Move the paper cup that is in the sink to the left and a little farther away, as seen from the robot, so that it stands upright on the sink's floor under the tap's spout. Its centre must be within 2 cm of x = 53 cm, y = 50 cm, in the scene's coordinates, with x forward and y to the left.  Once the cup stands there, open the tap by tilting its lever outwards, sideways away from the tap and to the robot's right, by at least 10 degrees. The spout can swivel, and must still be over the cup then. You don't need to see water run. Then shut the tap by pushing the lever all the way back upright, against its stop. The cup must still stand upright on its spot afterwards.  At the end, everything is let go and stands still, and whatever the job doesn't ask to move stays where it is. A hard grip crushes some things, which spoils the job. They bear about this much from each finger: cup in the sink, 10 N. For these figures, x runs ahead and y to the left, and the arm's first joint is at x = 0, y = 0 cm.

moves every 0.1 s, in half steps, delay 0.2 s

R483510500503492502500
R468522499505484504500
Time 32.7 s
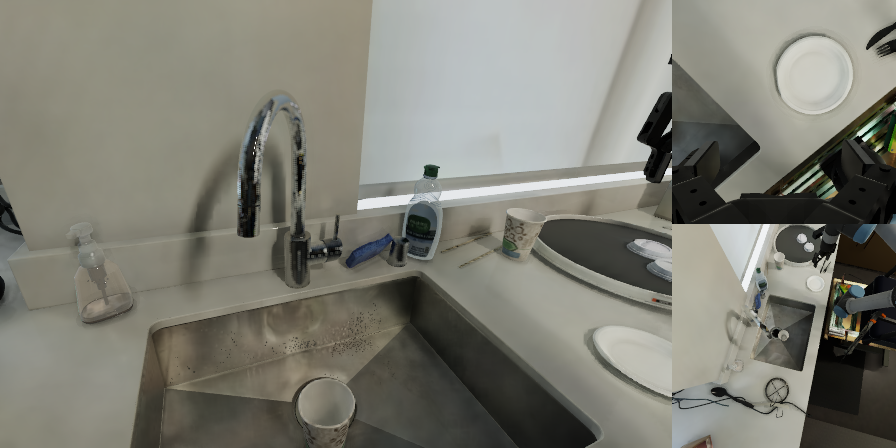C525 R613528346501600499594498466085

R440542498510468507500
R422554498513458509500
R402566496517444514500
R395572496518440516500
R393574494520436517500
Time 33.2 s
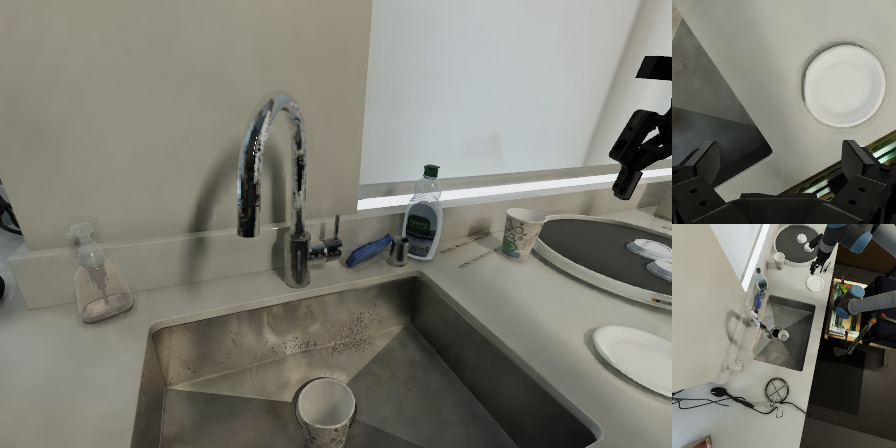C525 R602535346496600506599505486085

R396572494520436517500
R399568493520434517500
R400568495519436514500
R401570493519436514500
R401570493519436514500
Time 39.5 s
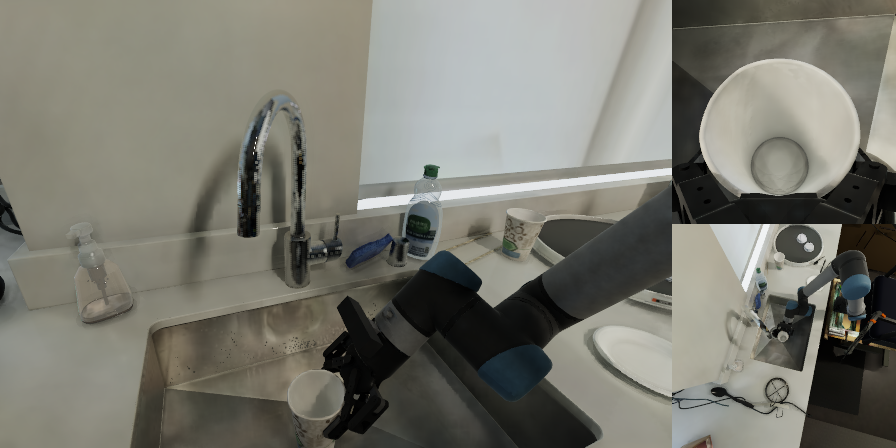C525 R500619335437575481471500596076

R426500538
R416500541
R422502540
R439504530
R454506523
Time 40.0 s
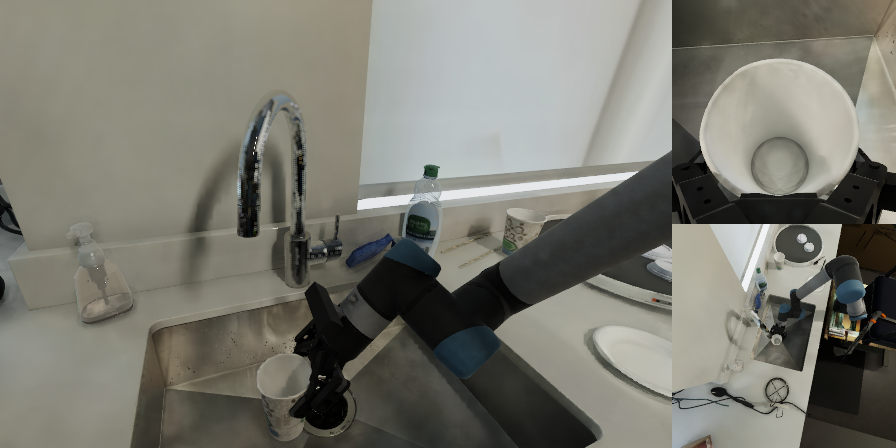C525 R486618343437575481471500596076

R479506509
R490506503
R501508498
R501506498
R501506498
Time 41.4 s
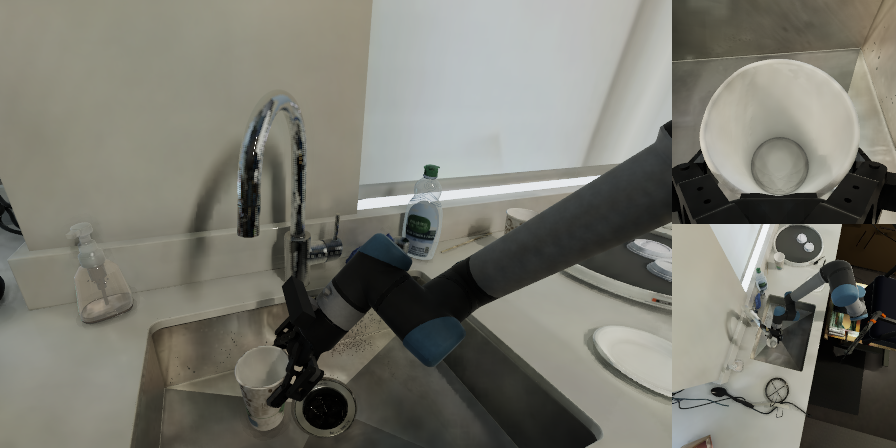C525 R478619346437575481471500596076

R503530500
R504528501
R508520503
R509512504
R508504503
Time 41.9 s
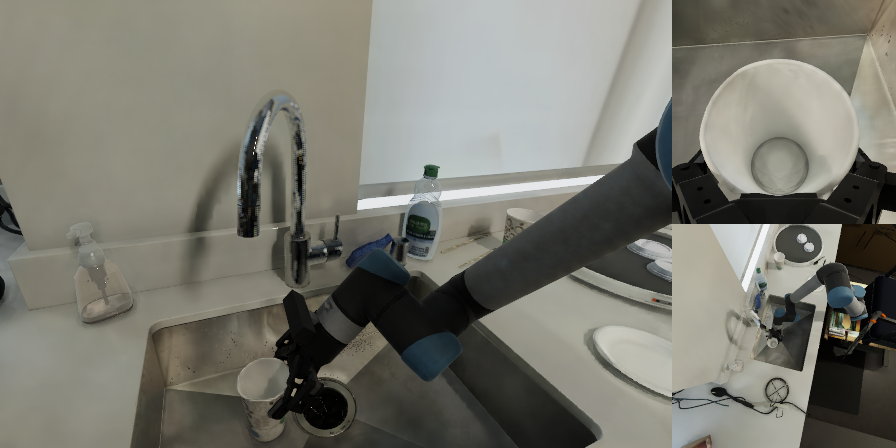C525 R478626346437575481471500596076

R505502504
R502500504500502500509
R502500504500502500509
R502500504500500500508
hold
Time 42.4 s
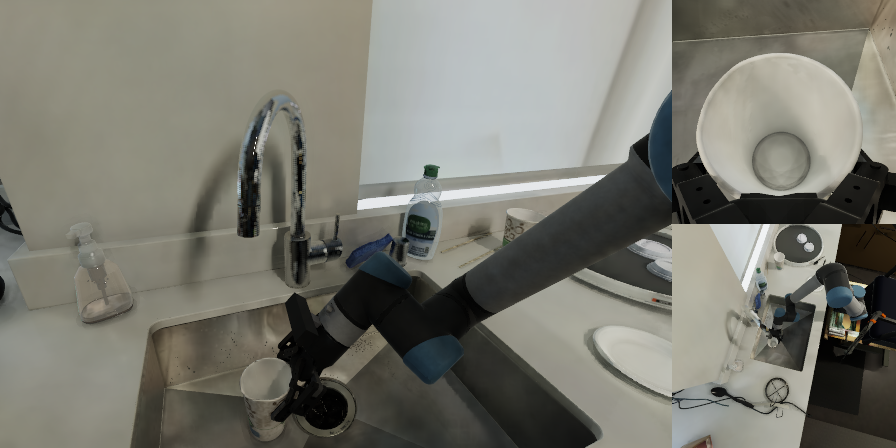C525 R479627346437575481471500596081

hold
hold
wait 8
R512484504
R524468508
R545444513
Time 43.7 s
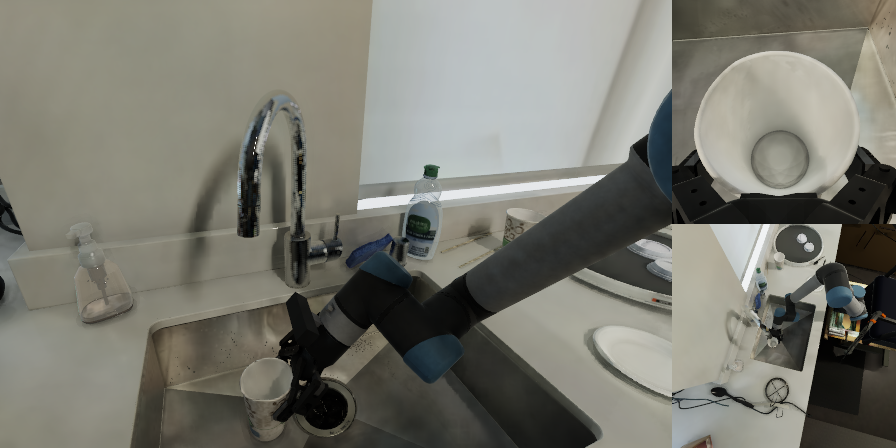C525 R480627347437575481471500596085

R554430517
R564410524502512501500
R562402530502522501500
R560392541502542504500
R555388550501554506500
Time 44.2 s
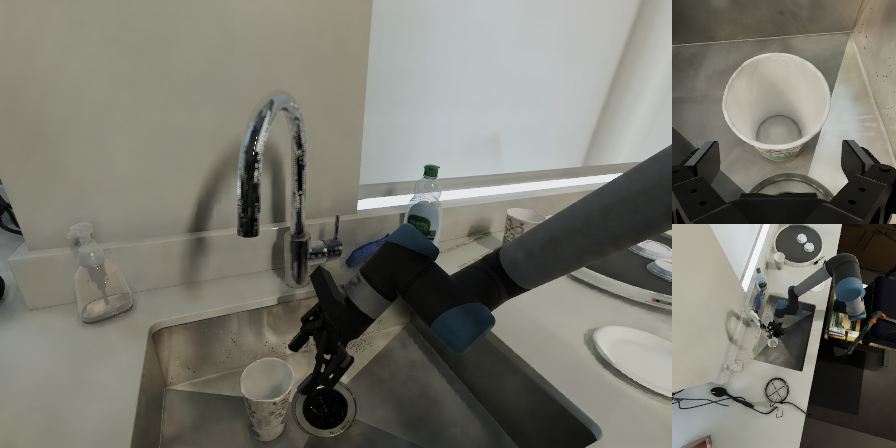C525 R490613351437576483475500597085

R552386555501566508500
R550388553503570507500
R550388553503570507500
R551388552501570506500
R547390554501568508500
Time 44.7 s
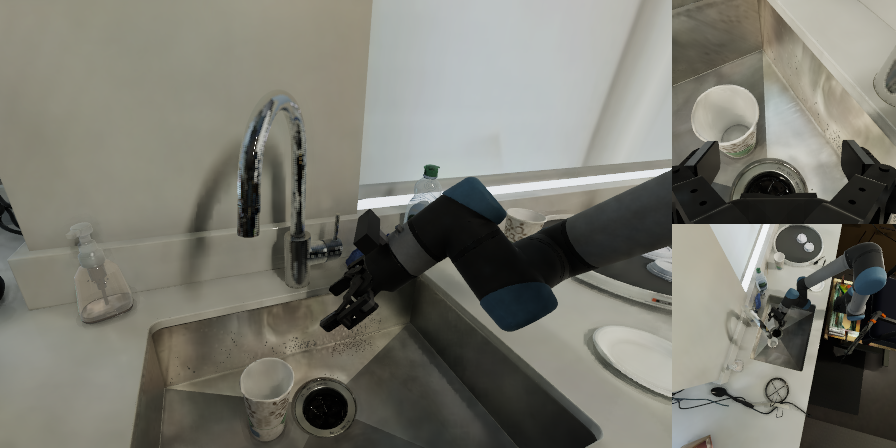C525 R503589363433573515520499598085

R545394557501570508500
R529412573506568509472
R514428587507568507472
R497454589508560506460
R493466581507552507466
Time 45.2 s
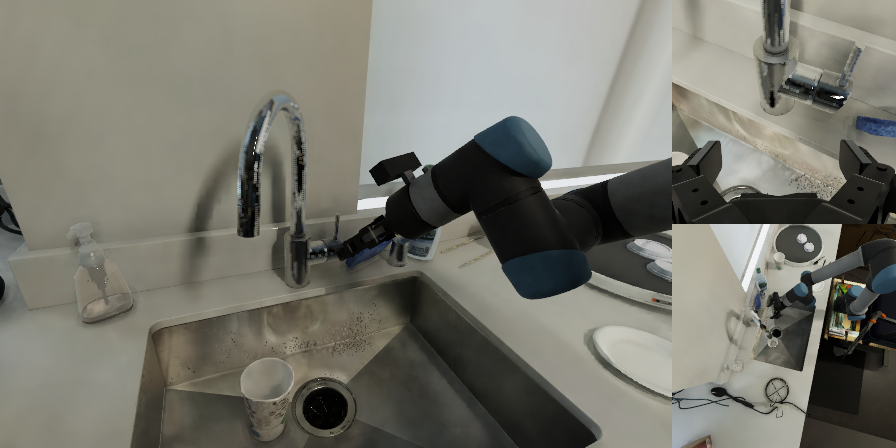C525 R512567378448569550569500573074

R491482560505538506467
R493486544504528505481
R493494520502514501491
R495498506
R496500495
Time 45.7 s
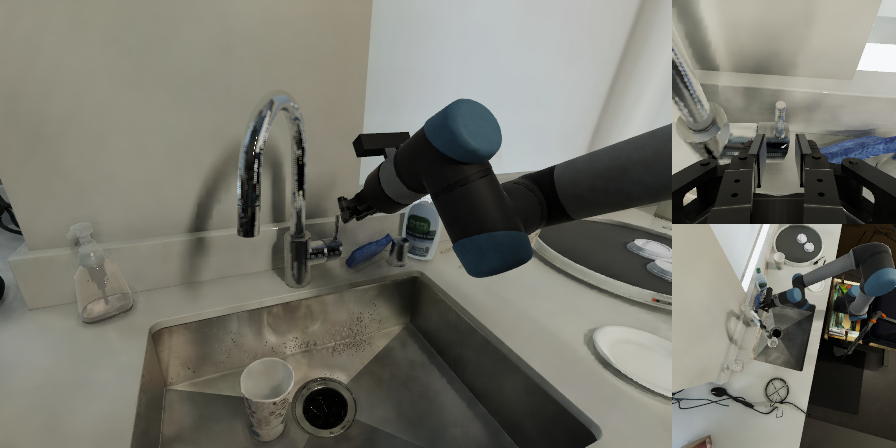C525 R512561394465564568589500545022

R496500495
R498500496
hold
hold
hold
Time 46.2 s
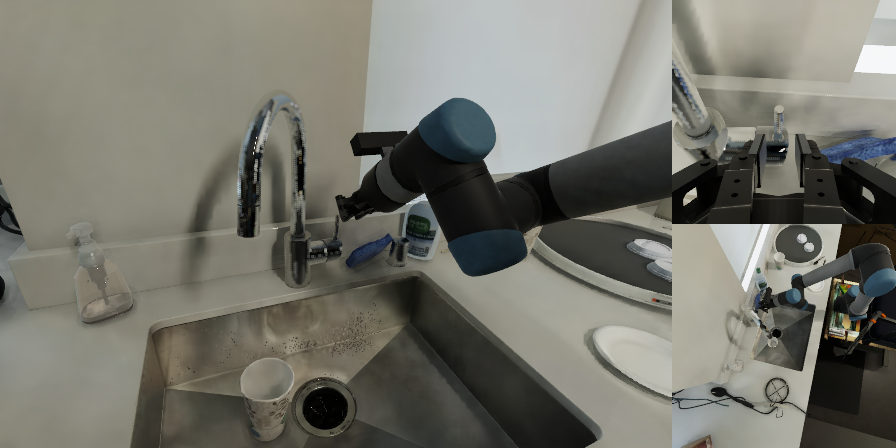C525 R511561394466564569590500544022

R493510510
R486520522
R480532535
R479536539
R481536540
R483532537
R488528533
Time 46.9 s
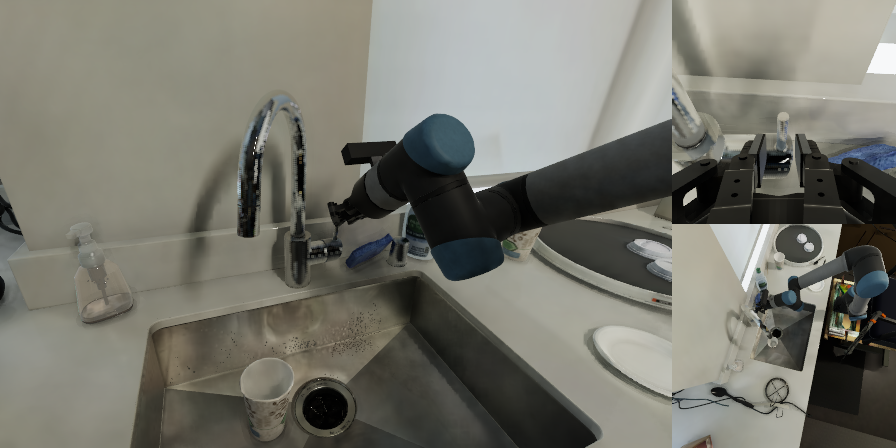C525 R508566399466564569590500544022

R492526531
R503518527
R512510524
R520504517
R521504515
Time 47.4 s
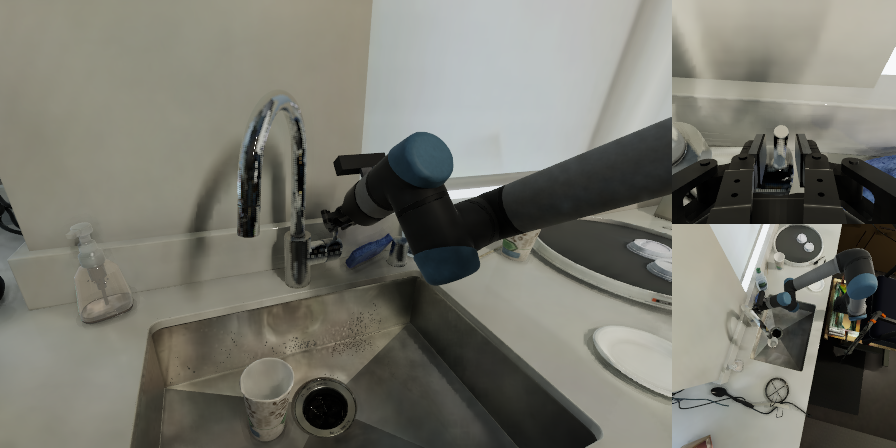C525 R506572405466564569590500545022

R522504514
R524500515
R518498513
R513494509
R509494509
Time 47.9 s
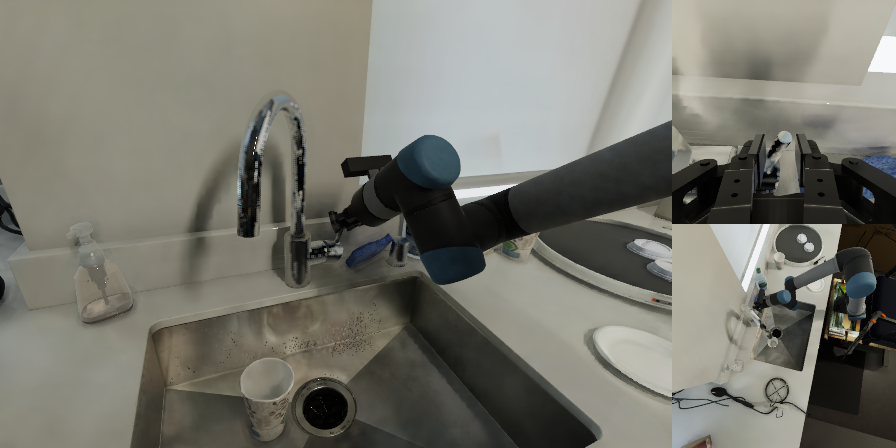C525 R509573407466565568589500545022

R509494509
R507494507
R507494507
R509494509
R507494507
R498494503
R487492498
R479492495
R476496492
R476500492
R477500491
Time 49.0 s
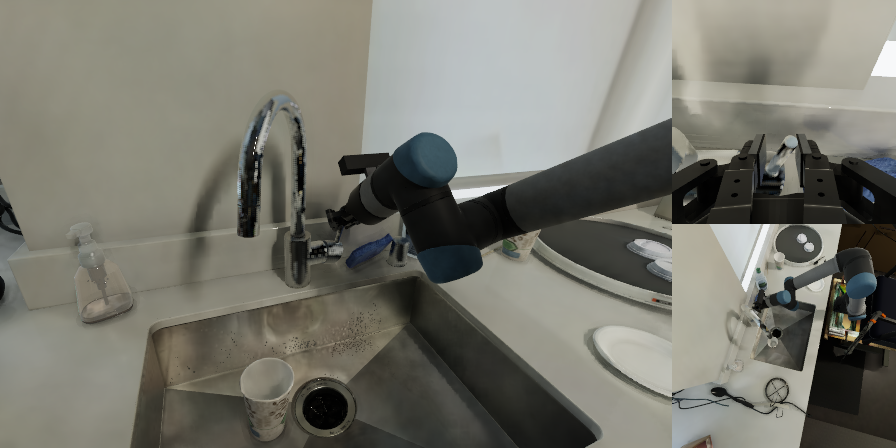C525 R507572407466564569590500544022

R479502492
R480502490
R486504495
R491504496
R492502494
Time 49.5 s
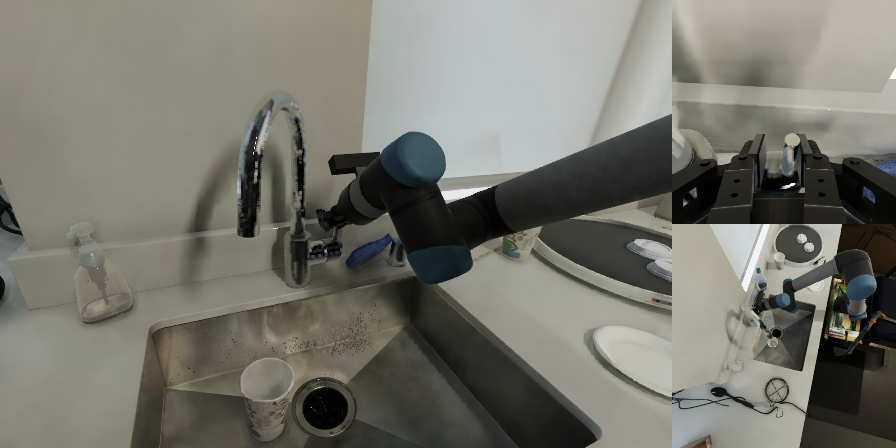C525 R503572405467564569590500544022

R492502494
R492504494
R492502494
R492502494
R492504494
R492502494
R492502494
R501502496
R508502499
R517490487
R521476478
R524462463500498500514
R525458459500498500514
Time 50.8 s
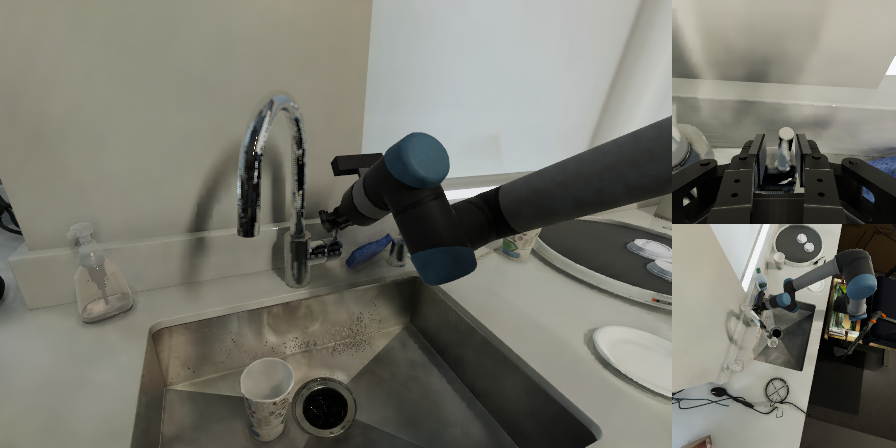C525 R505571404466564569590500544022

R525450452500500500540
R527446448500500500534
R523454455500500500540
R517466466500500500535
R508482481500500500522
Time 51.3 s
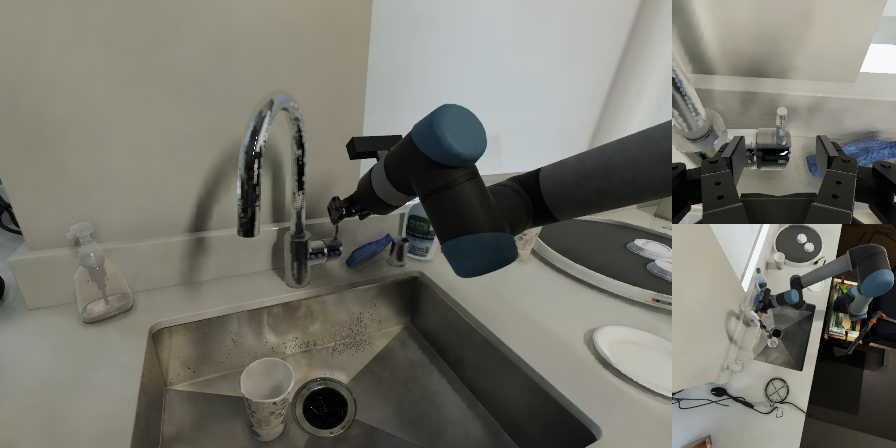C525 R511561394466565568590500545056

R504492491500500500511
hold
hold
hold
hold
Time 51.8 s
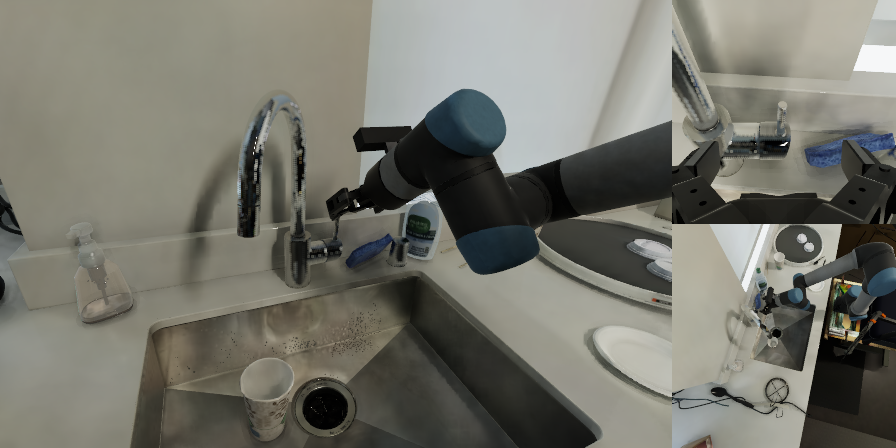C525 R512558391466565568589500545085

hold
hold
hold
hold
hold
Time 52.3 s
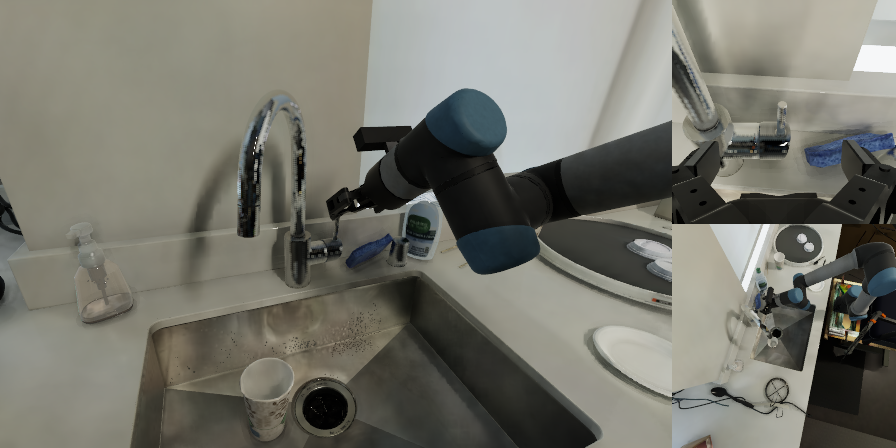C525 R512558391466565568589500545085

hold
hold
hold
hold
hold
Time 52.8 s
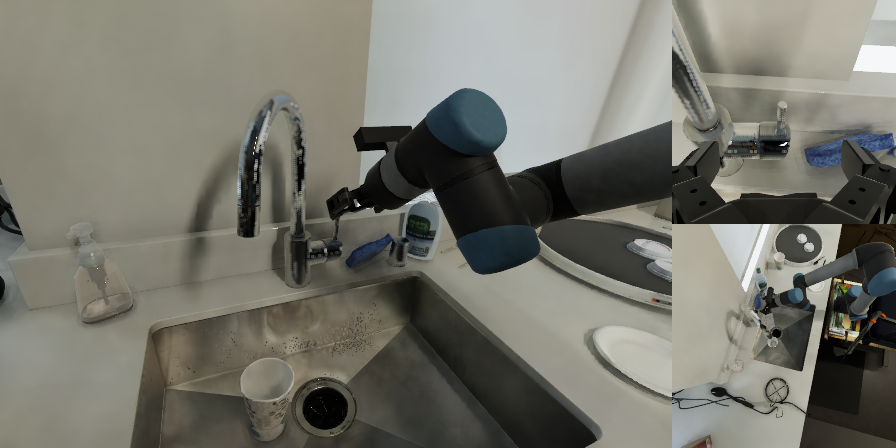C525 R512558391466565568589500545085

done
